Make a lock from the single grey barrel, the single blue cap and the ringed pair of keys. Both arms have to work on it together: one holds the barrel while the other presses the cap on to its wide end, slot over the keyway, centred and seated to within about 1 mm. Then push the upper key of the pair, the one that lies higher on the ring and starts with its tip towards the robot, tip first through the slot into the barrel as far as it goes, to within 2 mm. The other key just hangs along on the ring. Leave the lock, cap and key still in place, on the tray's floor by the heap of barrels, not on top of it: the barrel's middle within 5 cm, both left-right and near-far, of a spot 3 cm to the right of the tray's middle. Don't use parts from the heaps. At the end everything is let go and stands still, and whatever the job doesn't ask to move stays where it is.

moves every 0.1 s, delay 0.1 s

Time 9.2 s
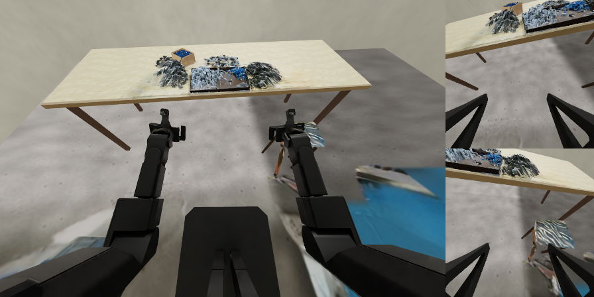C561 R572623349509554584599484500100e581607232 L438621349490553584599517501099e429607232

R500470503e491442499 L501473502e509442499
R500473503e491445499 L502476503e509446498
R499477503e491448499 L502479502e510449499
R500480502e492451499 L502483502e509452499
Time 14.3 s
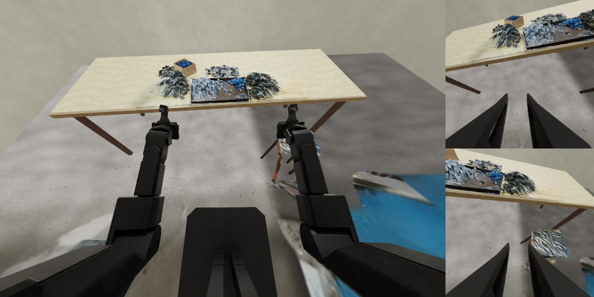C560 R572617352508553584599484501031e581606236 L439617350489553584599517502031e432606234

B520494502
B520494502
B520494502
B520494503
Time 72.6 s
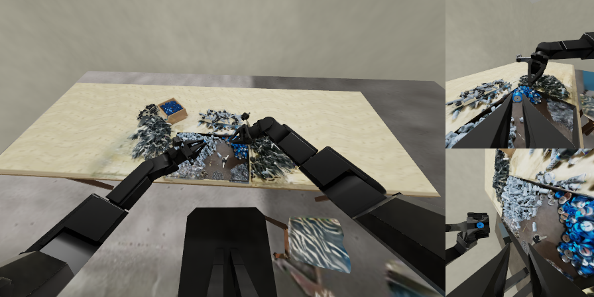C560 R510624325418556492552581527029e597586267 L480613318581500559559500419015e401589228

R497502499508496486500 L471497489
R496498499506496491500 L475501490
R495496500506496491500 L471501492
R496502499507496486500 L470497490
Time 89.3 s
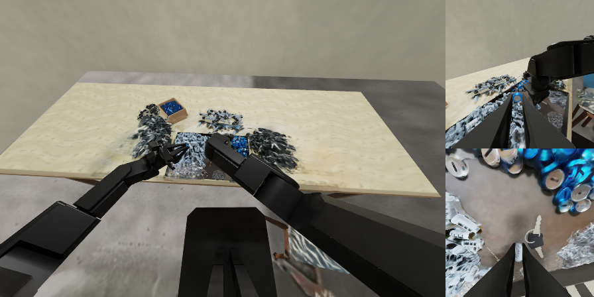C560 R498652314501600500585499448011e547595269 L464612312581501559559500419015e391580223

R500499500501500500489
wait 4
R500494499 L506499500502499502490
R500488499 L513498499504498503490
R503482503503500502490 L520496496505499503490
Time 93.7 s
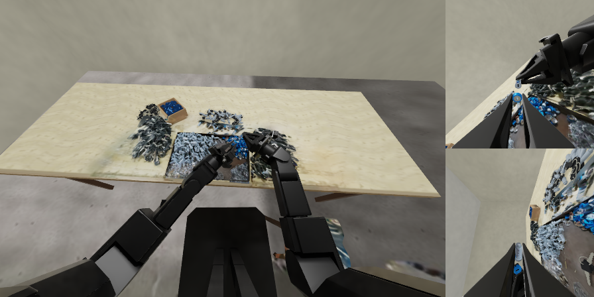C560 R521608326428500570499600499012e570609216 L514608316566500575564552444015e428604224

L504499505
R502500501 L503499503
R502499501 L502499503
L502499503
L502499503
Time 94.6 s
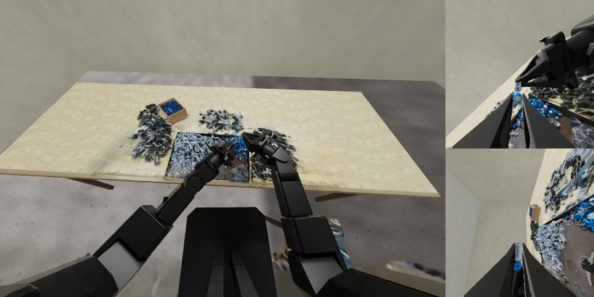C560 R522609326428501569501600499012e571609216 L515608317566501575563553444015e429604226

hold
L502499502
L503500503500500499490
L504500505
L504501505
L503500503
hold
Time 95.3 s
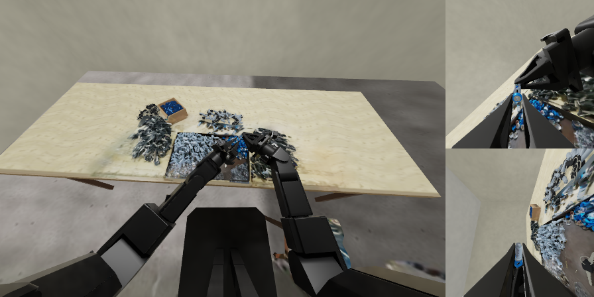C560 R522609326428501569500600499012e571609217 L516609319566500575564553443015e430605227

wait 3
L501500501
L502500503
L503499504
L503498504
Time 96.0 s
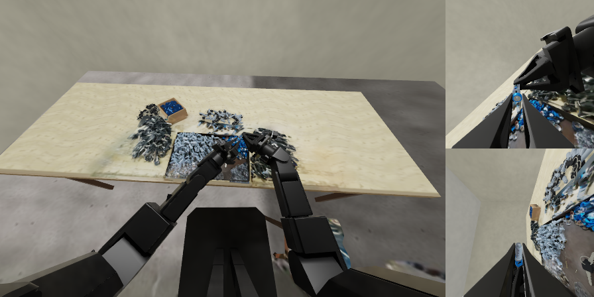C560 R521609326428501569500600499012e571609217 L517609319566501575564552443015e431605228

L503498504
L503499503
L503499503
L503499504
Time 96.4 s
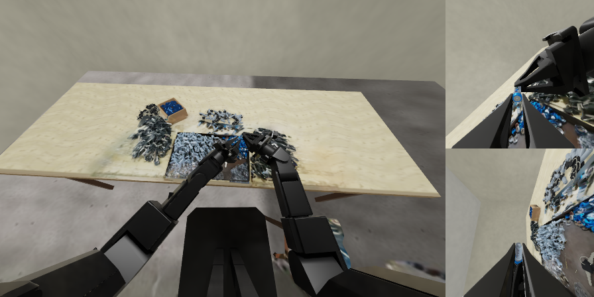C560 R522609326428501569501600499012e572609217 L518609321566500575564552443015e432605229

L504498505
L505498505
R499498500 L505498506
R499498500 L505498506
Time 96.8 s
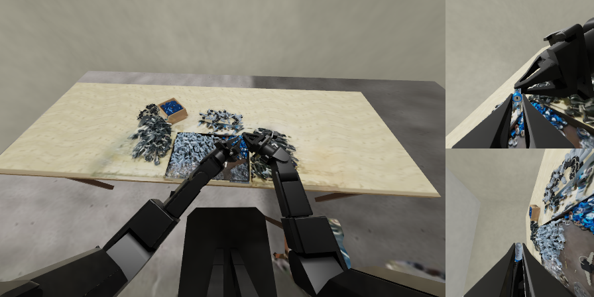C560 R522609326428502569501600498012e572609217 L519609322566500575564552443015e433605230

R498498500 L506497507
R497498499 L506497508
R495498499 L504496507
R494497498 L502496506
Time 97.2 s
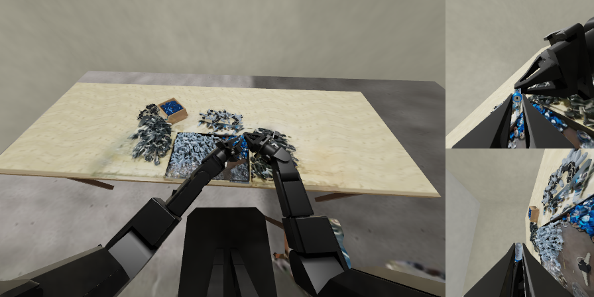C560 R524610327429502570501600498012e572609216 L520610322567501574563552443015e434605231

R493497498 L502496506
R493497498 L502496505
R493497498 L502495505
R493497497 L502495505
R493497497 L501495505
R493497498 L502495505
R493497498 L498495502
R493497497 L495495498
R493496497 L495495498501500499514
R493496498 L496496498500500499505
R493497498 L496497499
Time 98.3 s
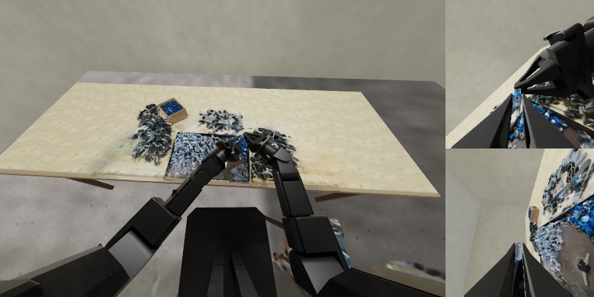C560 R523610327428502570501600498012e572609217 L520610322567501574563552443019e434605231

R498497500 L496496499
R499497500 L496496499
R499497500 L496496499
R500497500 L497497499
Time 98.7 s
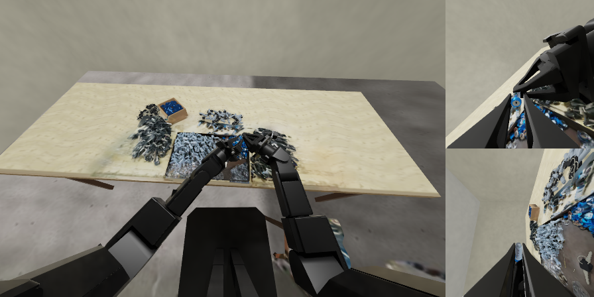C560 R522609326427502569501600498012e572609217 L520609322567500574563552443020e434605231

L497498500500499500510
L497499501500499500510
L498500500500500499506
hold
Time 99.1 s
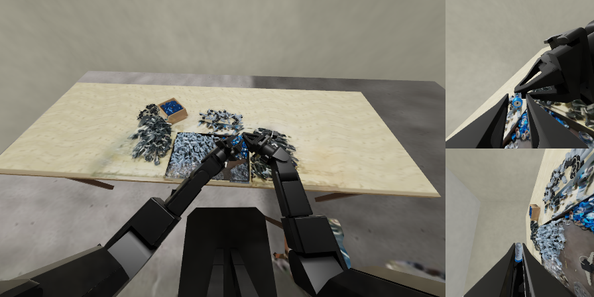C560 R522609326428501569501600499012e572609217 L520608322567499574563553443029e433605231

L499502500
L499502500
L492502492500499500506
L485502485500499500506
L485503483497498501506
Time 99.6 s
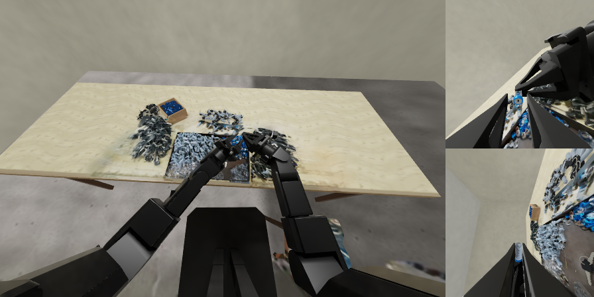C560 R522609326428501569501600499012e572609217 L517609320566500575564552443034e432605229

L490499488494497501500
R503500499506500495490 L494496492491495499500
R506500497512500489490 L493497493488492500500
R508506496512499486490 L493503493486491501500
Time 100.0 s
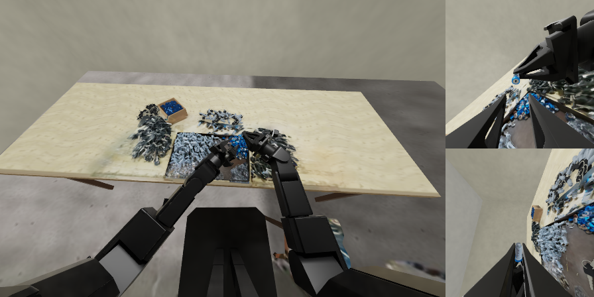C560 R522605326428497569506599510012e573608217 L511612317559514580568546442036e430605223

R510511494511499486490 L496501493486492499500
R509512494511499486490 L499500495487492498500
R508511494511499486490 L499499496487491499500
R508511495511499486490 L499501497486491499500
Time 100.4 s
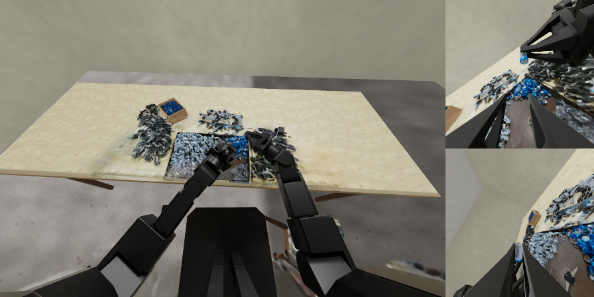C560 R525605325427496568524592531012e578607217 L508617314547533582574535443036e433606218

R509510495511499486490 L500499497487491499500
R509510495510499486490 L499500498487491500500
R510509495511500486490 L501500497486491499500
R510508496512500486490 L500501498486491499500
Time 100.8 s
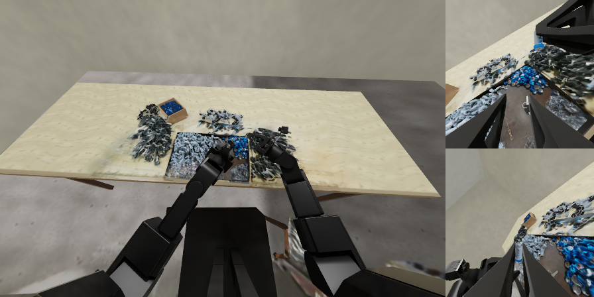C560 R528605323426496567540578549012e583606217 L506620313535552578581525447036e440608216

R511509496511500486490 L500501498487491499500
R512509497511500486490 L499501498486490499500
R514507497512500486490 L500501498486490499500
R515506498512500486490 L501500500487491499500
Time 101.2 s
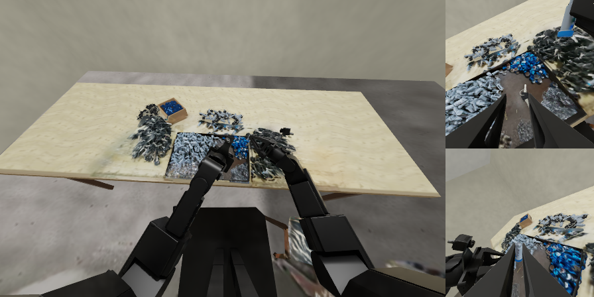C560 R530606321424496565551558563012e587605217 L503624311524569568588515455036e447609216

R515505499512501486490 L500500501487491500500
R515504499512501486490 L499501502487491500500e513500516
R514502498512500487490 L500500505488491500500e511500521
R515502498513500486490 L501503505487492501500
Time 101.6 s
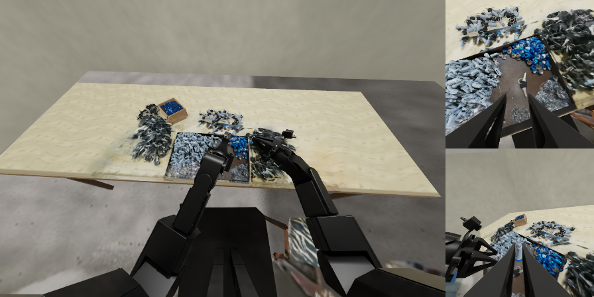C560 R533607320424497565559538571012e590604217 L500626309515581556593507465036e454610217

R514500498514500487490 L503507501486492501500
R513498498514500487490 L503507503486492500500
R513499498513500486490 L500508505486491501500e509498524
R513498497514500487490 L501509507486490502500e508497528
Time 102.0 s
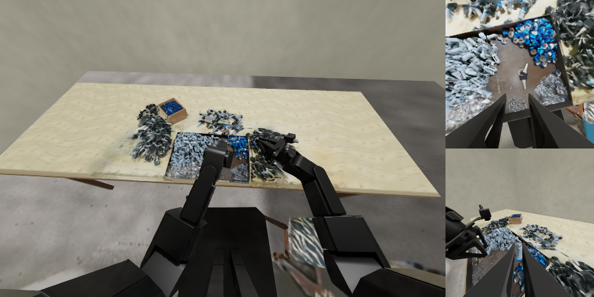C560 R536608319423498564563508577011e594602216 L498631307507593536598501479036e460609223

R513499496514500487490 L506509508486493503500
R509500497507500492490 L509505506492497501500
R506500498501500497490 L512500503497498497500e513498505
R503500499 L502499503e494499507
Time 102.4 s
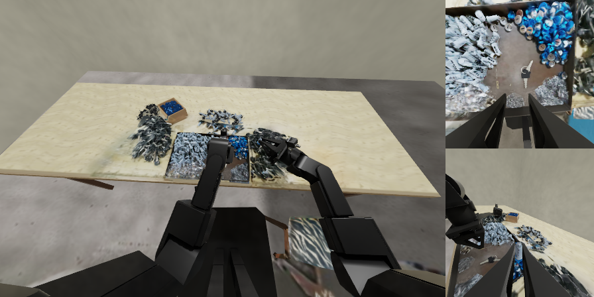C560 R539607318422499563563491577011e597601216 L499633308503597524599500486036e466609227

R504500499 L501499504
R504500499 L505498504
R504501499 L506497504
R504501500 L504497503
